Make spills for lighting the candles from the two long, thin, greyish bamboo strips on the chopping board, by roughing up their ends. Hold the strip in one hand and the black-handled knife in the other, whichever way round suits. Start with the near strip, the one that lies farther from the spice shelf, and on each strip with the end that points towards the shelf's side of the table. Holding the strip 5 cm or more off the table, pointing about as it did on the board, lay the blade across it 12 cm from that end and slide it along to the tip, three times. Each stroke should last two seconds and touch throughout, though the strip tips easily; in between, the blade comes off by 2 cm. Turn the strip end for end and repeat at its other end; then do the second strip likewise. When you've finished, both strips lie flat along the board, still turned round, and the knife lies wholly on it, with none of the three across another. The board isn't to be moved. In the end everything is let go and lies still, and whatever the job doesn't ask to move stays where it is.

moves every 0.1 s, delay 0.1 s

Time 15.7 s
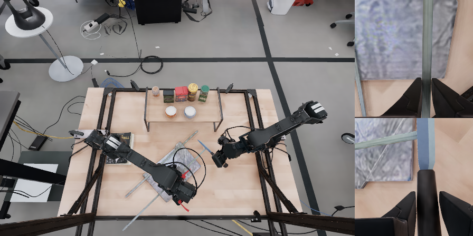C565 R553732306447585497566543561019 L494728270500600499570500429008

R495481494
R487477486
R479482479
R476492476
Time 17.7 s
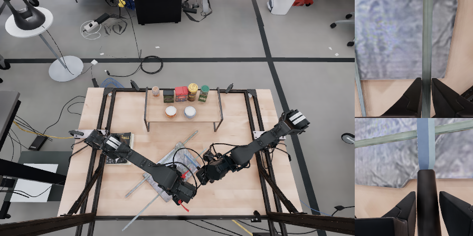C565 R534732288447585498566543562019 L494728270500600499570500429008

R511504510
R510504509
R510504510
R511504510
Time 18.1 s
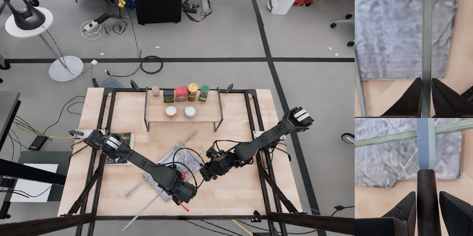C565 R538733292447585498566543562019 L494728270500600499570500429008

R511504510
R511503510
R511503510
R511504510
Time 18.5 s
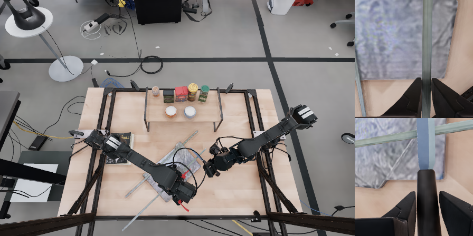C565 R542734296447585497566543561019 L494728270500600499570500429008

R511504510
R510503510
R510504510
R510504510
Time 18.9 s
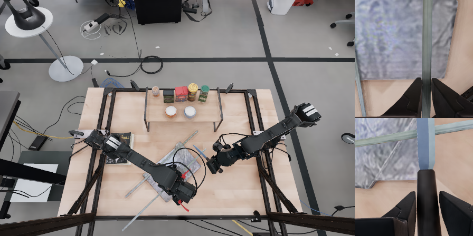C565 R546735300447585497566543561019 L494728270500600499570500429008

R511504510
R511504510
R510504510
R511504510
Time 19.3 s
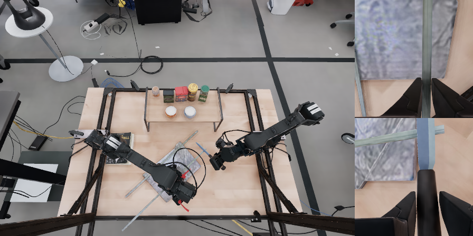C565 R551737304447585497566543561019 L494728270500600499570500429008

R508497507
R505490504
R496481496
R488476488
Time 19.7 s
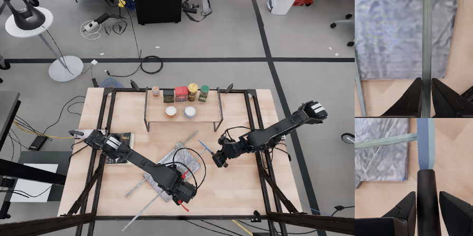C565 R552733305447585497566543562019 L494728270500600499570500429008

R490484490
R497495496
hold
hold
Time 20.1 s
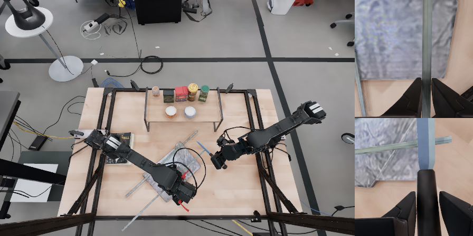C565 R549729303447585497566543562019 L494728270500600499570500429008

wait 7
R490497490
R479493480
R477492478
R477494479
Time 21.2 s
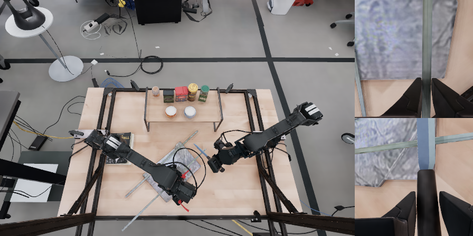C565 R543727297447585497566543562019 L494728270500600499570500429008

R476494476
R475493475
R477497477
R478501478
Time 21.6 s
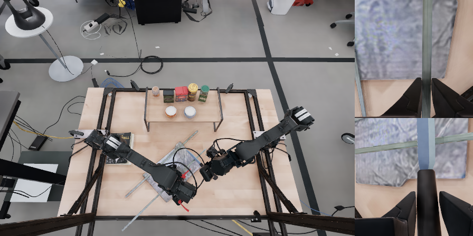C565 R534726288447585497566543562019 L494728270500600499570500429008

R484509484
R491516492
R496517497
R498514498
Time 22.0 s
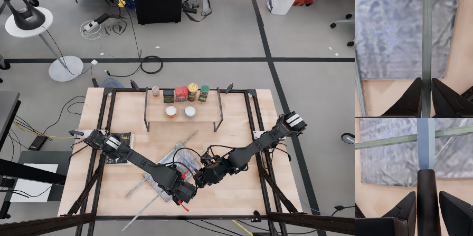C565 R529731283447585497566543562019 L494728270500600499570500429008

R503509503
R508506508
R510504510
R510503510
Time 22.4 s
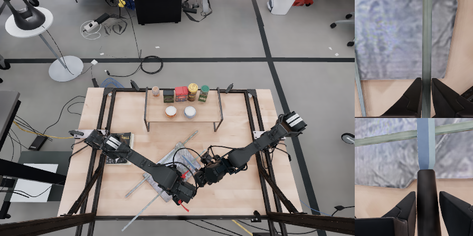C565 R532734286447585498566543562019 L494728270500600499570500429008

R510504510
R510504510
R510504510
R510504510
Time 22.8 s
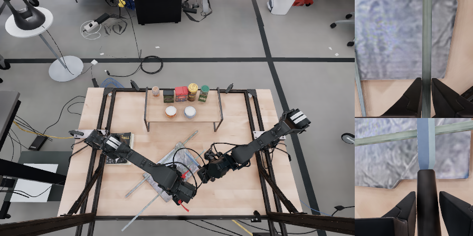C565 R536736290447585498566543561019 L494728270500600499570500429008

R511504510
R510504510
R510504510
R510504510
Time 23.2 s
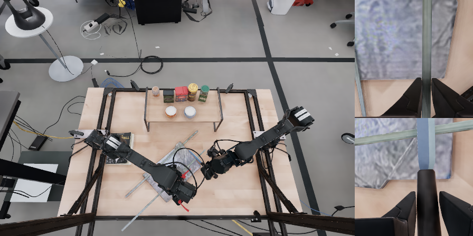C565 R540737294447585497566543561019 L494728270500600499570500429008

R510503510
R510503510
R511504510
R510504509
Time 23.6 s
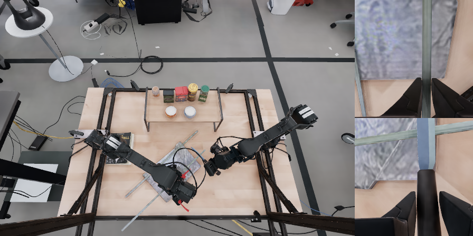C565 R544738298447585497566543561019 L494728270500600499570500429008

R510504510
R510504510
R510504510
R510505511
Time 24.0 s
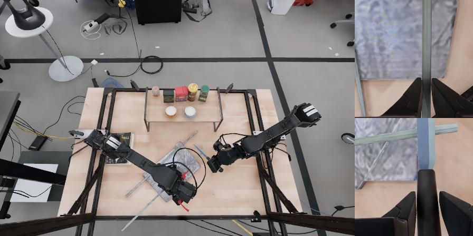C565 R548740301447585497566543561019 L494728270500600499570500429008

R510504510
R510504510
R507497507
R505490505
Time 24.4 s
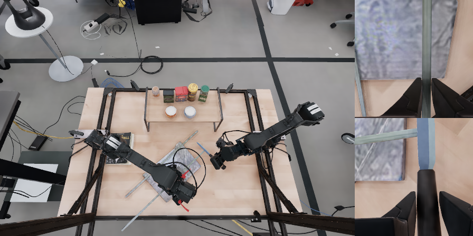C565 R552741305447585497566543561019 L494728270500600499570500429008

R500476500 L500500500499506500493
R496467496 L500500500500511500493
R495471495 L500500501500511500493
R495472494 L501499500500518499493
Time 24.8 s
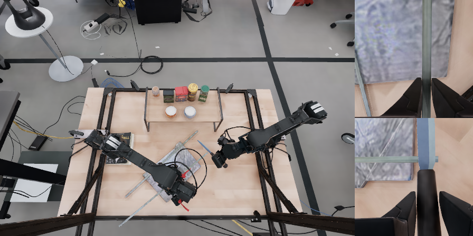C565 R551730304447585497566543562019 L494728270500600499562500422008

R494468494 L500499500500528499493
R495471495 L500500500501527500493
R496473496 L500500501501532500493
R496474496 L500500500501537499493
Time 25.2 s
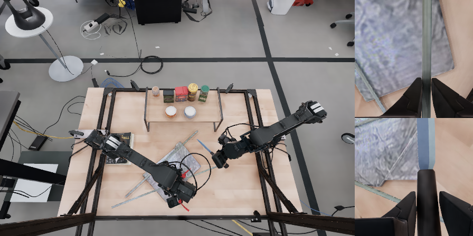C565 R549719302447585497566543562019 L494728270499600499530500405008

R496476496 L499501500501535500493
R496481497 L500500500501533500493
R497484498 L500500500501533500493
R498486498 L500500500501532499493
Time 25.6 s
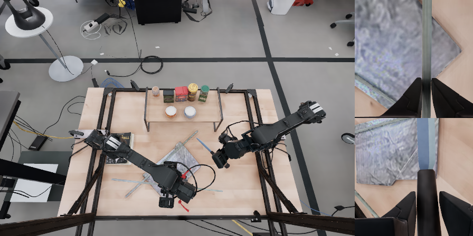C565 R547711301447585497566543562019 L494728270499600500479500402008

R499490499 L501500500500521499493
R499492499 L500500500500528500493
R498493499 L500500500501536500493
R499494499 L500499500501534499493
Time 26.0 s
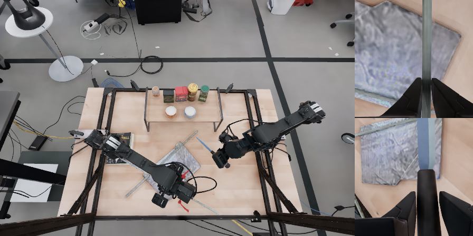C565 R547708300447585497566543562019 L494728270500600500441500419008

R500496499 L500500500501539499493
R500496500 L500500500501548499493
R500497500 L500500500501555499493
R500497500 L500500501502555499493
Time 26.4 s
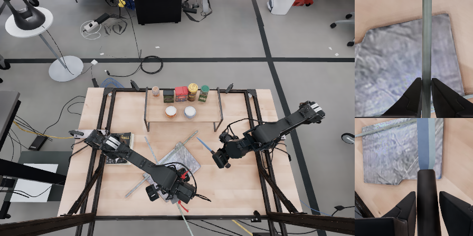C565 R547706300447585497566543562019 L494728270500600500405500469008

R500497500 L500499501502555499493
R500497500 L501499500501555499493
R499497500 L500500500501550500493
R499497500 L500500500501545499493
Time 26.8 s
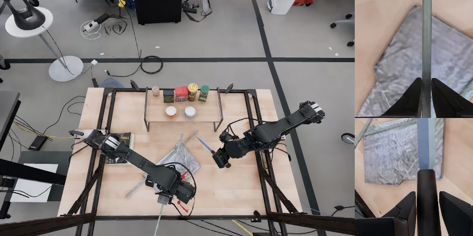C565 R547705300447585497566543562019 L494728270501600500410501543008

L501499501501533499493
R500497500 L500500500501524500493
L500500500501511500493
L500500500500504500493
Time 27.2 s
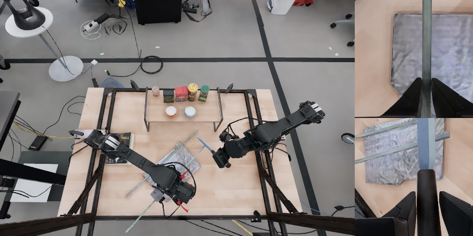C565 R547705300447585497566543562019 L494728270500600500430500572008

hold
hold
hold
R490504489
R480508480
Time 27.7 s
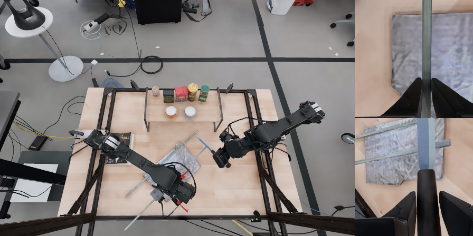C565 R545705299447585497566543562019 L494728270501600500430501572008

R476509474
R475509475
R475509475
R475510475
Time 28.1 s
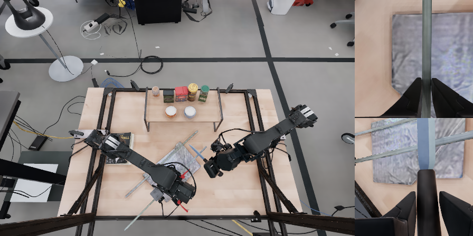C565 R535709289447585497566543562019 L494728270501600500430501571008

R482507482
R483508483
R481510481
R486517486
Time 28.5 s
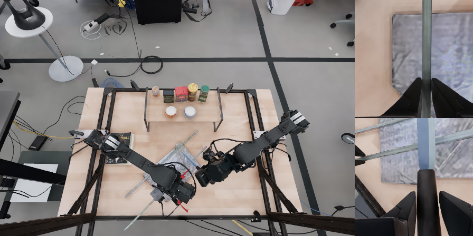C565 R527714281448585498566542562019 L494727270501600500430501571008

R496519495
R501521501
R502520502
R506512506
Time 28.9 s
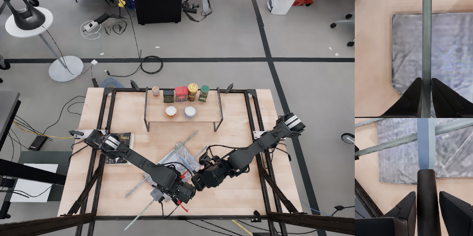C565 R527721280447585498566543562019 L494728270501600500430501571008

R509505510
R511500511
R511500510
R511500510
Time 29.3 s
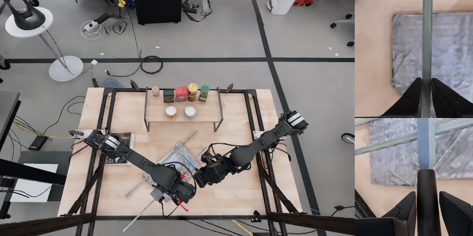C565 R530722284447585498566543562019 L494727270501600500430501571008

R511499510
R511500510
R510499510
R511499510
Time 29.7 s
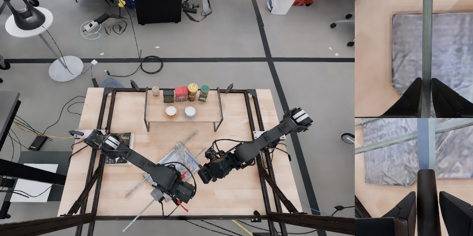C565 R535722288447585498566543562019 L494727270501600500430501571008

R511500510
R511500510
R511500510
R511500510
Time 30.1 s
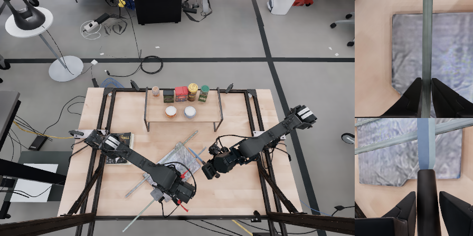C565 R539721292447585498566543561019 L494727270501600500430501571008

R511500510
R511500511
R511500510
R511500510
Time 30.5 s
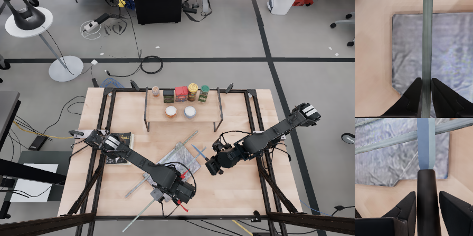C565 R543721296447585497566543561019 L494727270501600500430501571008

R510500511
R511501510
R511500511
R512500511
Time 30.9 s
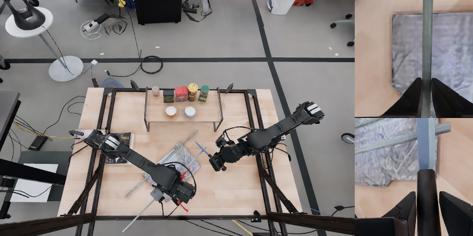C565 R547721300447585497566543561019 L494727270501600500430501571008

R511500510
R507495506
R503489503
R493482492
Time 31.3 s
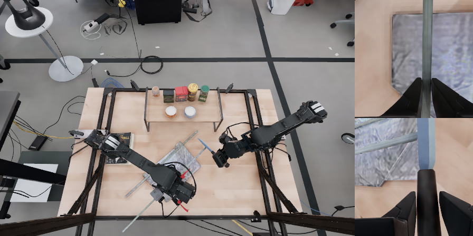C565 R550719303447585497566543561019 L494727270501600500430501571008

R485480484
R478488477
R475498475
R479502478
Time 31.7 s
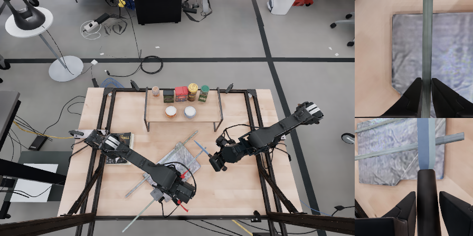C565 R542714295447585497566543562019 L494727270501600500430501571008

R478501478
R476502476
R475502475
R477505476
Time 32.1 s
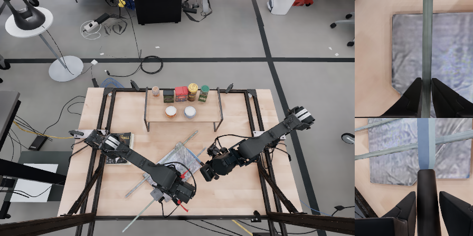C565 R533715286447585497566543562019 L494727270501600500430501571008

R478508478
R487514487
R495518495
R500519500
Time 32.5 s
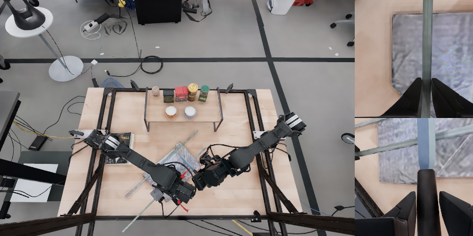C565 R527721281447585497566543562019 L494727270501600500430501571008

R500516500
R504507505
R508503508
R511502510
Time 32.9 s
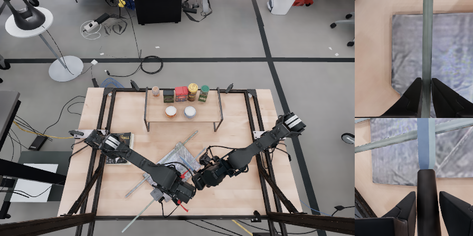C565 R528725282447585498566543562019 L494728270501600500430501571008

R511501510
R511501511
R511500510
R511501510
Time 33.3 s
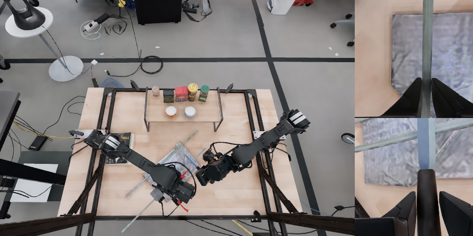C565 R533725286447585498566543562019 L494728270501600500430501571008

R511501510
R511500510
R511501511
R510501510
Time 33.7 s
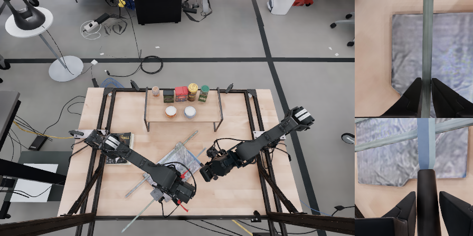C565 R537725290447585498566543562019 L494728270501600500430501571008

R510500511
R511501510
R511501510
R512501510
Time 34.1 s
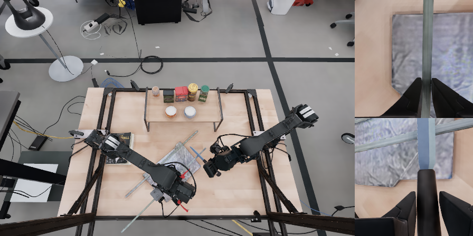C565 R541725295447585498566543561019 L494727270501600500430501571008

R511501510
R511501511
R511501511
R511501510
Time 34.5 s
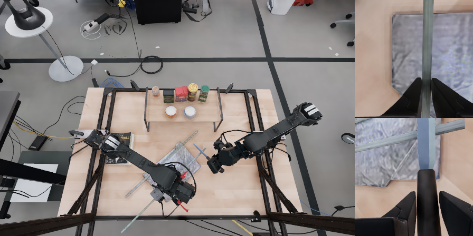C565 R545725299447585497566543561019 L494727270501600500430501571008

R510500510
R511501511
R511500511
R507495506
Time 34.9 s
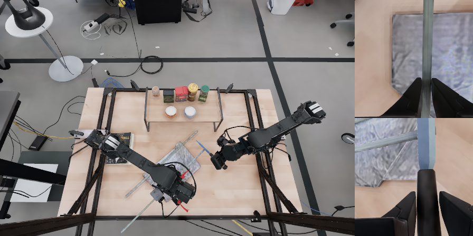C565 R550725303447585497566543561019 L494727270501600500430501571008

R504489503
R494482493
R485479486
R489486489
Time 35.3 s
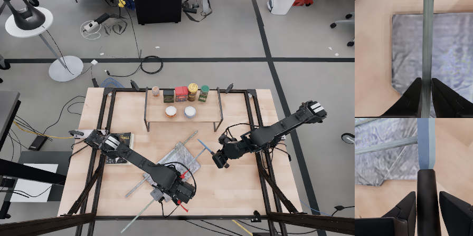C565 R548719301447585497566543562019 L494727270501600500430501571008

R496495496
hold
hold
hold
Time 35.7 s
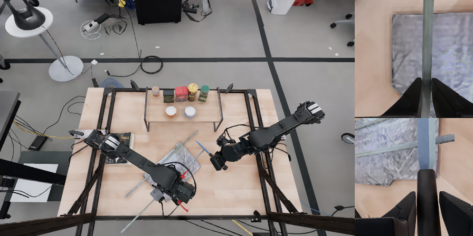C565 R547718300447585497566543562019 L494727270501600500430501571008

hold
R489499490
R479500479
R476499477
R476499477
R475499475
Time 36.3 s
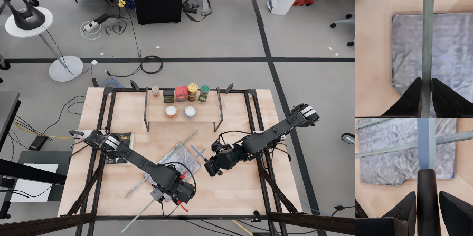C565 R538718292447585497566543562019 L494727270501600500430501571008

R475499474
R477503476
R478505478
R486513486
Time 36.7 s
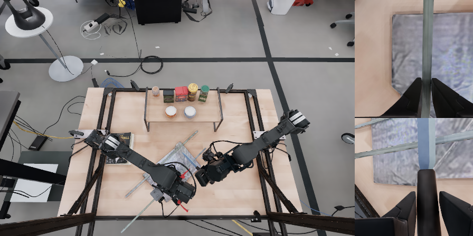C565 R528720282448585498566542562019 L494727270501600500430501571008

R493518494
R499519499
R500515500
R504507504
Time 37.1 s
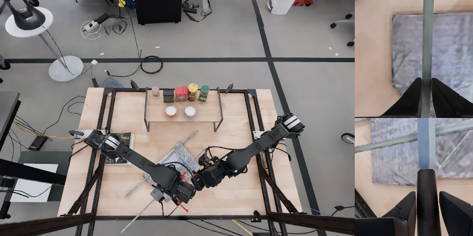C565 R527726281447585498566543562019 L494727270501600500430501571008

R508504509
R511503511
R510502511
R510502511
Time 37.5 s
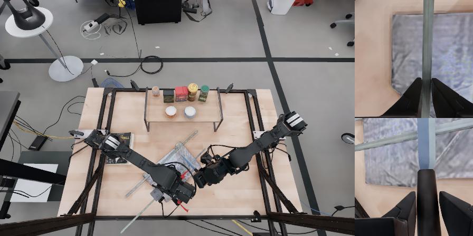C565 R530727284447585498566543562019 L494728270501600500430501571008

R511502510
R511502510
R511501511
R511501511
